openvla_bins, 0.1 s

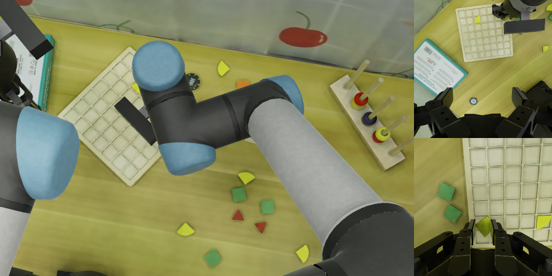R -72 -40 990, 0 23 97, -70 -70 17, 22. L -271 -63 715, 2 23 97, 64 74 -19, 85. Camera 1012, 0 -23 -97

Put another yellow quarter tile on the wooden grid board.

116 120 132 128 132 145 38 128 128 128 128 128 128 255
